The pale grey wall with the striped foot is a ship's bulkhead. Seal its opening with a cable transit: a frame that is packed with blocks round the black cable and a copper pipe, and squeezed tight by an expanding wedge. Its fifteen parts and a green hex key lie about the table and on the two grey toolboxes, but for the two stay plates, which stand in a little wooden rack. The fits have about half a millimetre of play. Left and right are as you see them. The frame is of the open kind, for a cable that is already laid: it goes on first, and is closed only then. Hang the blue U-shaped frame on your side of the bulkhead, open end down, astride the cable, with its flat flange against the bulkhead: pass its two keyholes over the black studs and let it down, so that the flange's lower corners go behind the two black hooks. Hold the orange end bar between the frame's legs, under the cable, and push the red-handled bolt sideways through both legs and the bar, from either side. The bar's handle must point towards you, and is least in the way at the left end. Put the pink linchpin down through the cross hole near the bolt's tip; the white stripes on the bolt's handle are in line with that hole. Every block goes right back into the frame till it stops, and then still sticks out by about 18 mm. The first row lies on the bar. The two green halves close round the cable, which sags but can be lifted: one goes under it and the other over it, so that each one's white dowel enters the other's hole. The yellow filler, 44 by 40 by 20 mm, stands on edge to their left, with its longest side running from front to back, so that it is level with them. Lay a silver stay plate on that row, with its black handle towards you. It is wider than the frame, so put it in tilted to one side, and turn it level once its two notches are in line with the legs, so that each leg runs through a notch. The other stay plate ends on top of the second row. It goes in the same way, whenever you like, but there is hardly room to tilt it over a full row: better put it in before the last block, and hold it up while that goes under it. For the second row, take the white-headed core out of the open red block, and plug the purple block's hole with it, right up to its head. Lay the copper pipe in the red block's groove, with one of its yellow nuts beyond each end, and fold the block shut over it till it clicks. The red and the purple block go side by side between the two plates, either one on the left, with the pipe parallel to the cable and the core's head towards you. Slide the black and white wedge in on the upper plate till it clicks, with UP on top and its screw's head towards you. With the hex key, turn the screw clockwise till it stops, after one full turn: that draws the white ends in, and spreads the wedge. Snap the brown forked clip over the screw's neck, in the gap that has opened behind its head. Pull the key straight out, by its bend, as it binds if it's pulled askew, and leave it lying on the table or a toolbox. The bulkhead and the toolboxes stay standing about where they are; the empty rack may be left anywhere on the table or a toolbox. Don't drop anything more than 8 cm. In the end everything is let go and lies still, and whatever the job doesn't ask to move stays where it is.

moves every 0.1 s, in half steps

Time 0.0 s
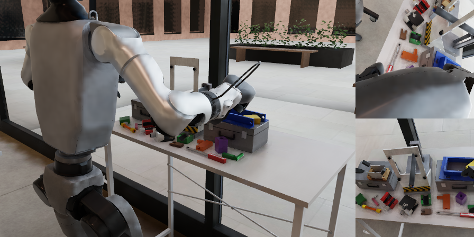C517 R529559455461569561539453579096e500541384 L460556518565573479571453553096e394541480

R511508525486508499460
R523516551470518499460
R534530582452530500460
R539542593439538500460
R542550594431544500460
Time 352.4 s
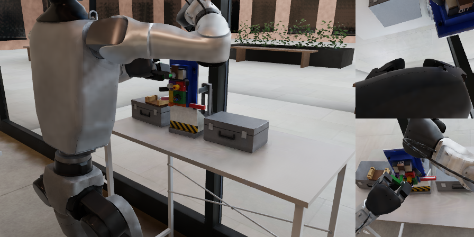C517 R520512478551571548440489580031e517512399 L491543484566545560575464445008e414537491

L494500490
L494500490e501492504
L491502489e502492506
L492504491
L492504491
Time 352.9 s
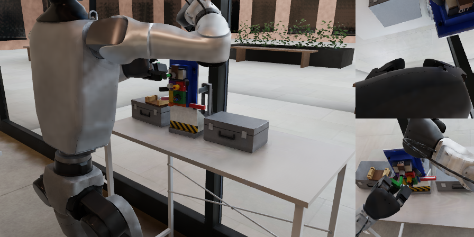C517 R520512478551571548440489580031e517512399 L489542481567545560575463445008e414536491

L492502491
L493502492
L495506497
L497506500
L498506501
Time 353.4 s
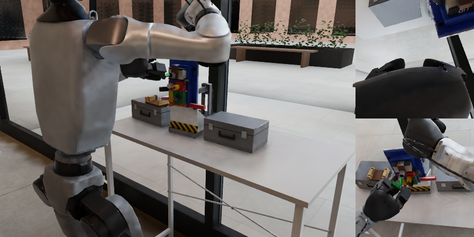C517 R520512478551571548440489580031e517512399 L488542480567544560574463444008e414536491

L498506501
L498506501
L498506501
L498504501
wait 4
L491518508485498495495
L481534514468494488495
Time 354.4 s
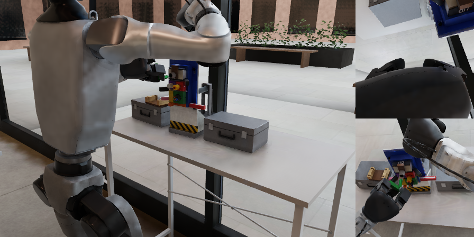C517 R520512478551571548440489580031e517512400 L487545480567547558575460447008e412537490

L471556528448488479495
L469562538438484474495
L470568548431482470495
L471570552431482470495
L472572553430480468495
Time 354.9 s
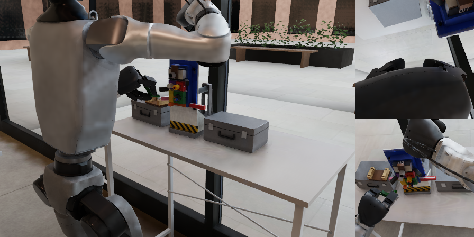C517 R520512478551571548440489580031e517512400 L480558487570557543569431478008e405544483

L472572553430480468495
L474572552429480467495
L474572552429482467495
L474572549427480465495
L474572546427480465495
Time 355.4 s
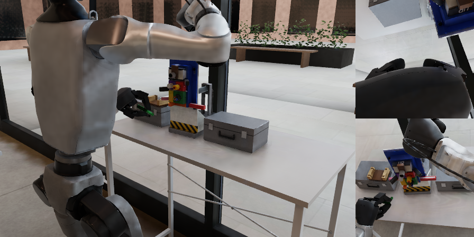C517 R520512478551571548440489580031e517512400 L474575499579557522549419533008e404549476

L478566535438482472495
L481560527451486477495
L491550514471492485495
L495544507486496491495
L497528503
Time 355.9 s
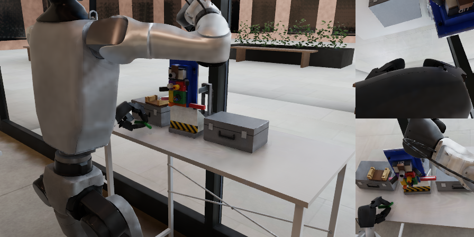C517 R520512478551571548440489580031e517512400 L472586503585551514535426557008e410552473

L497514500
hold
L503498497
L503498497
L503500497
hold
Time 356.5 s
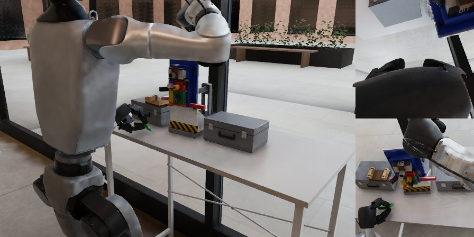C517 R520512478551571548440489580031e517512400 L471588503585551514535426557008e411553473

hold
hold
hold
L502506499498498501495
L502512499496496501495
L500516497493496501495
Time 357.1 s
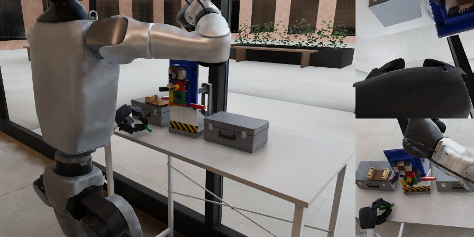C517 R520512478551571548440489580031e517512400 L472589503585551514535427558008e412553473

L497514500493496501495
L498508501
L500504503
hold
hold
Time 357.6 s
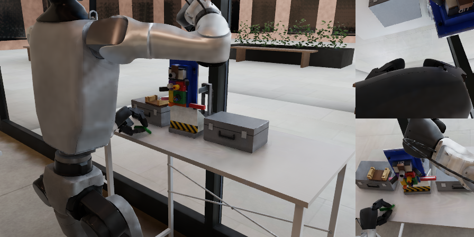C517 R520512478551571548440489580031e517512400 L471591503584552514534428561008e413553472

hold
hold
L500500500500500500527
L500500500500500500527
L500500500500500500521
L500500500500500500514
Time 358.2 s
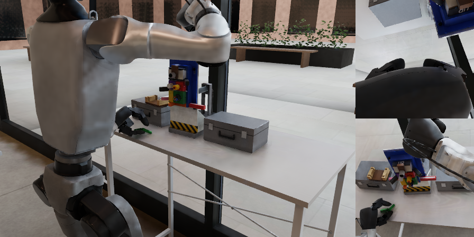C517 R520512478551571548440489580031e517512400 L471591503584552514534428561022e413553472

L500500500500500500510
L500500500500500500507
L500500500500500500506
L500500500500500500505
L500500500500500500505
L496500490500500500505
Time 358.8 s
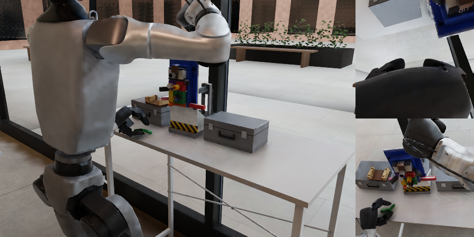C517 R520512478551571548440489580031e517512400 L471591503584552514534428561026e413553472

L493500482
L490496477
L490494477
L492494478
L497496484
